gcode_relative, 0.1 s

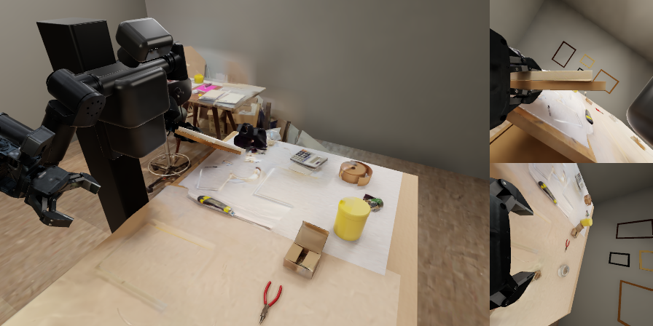R 258 -435 282, 76 31 -57, 39 -92 2, 107. L 70 242 101, 99 -14 -2, -10 -56 -82, 34. Camera 780 -718 720, -37 75 -55, 90 44 0

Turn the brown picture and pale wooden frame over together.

T2 G91 G1 X-3.3 Y-2.7 Z-13.9 A6.4 B-0.8 C0.1 S0.0
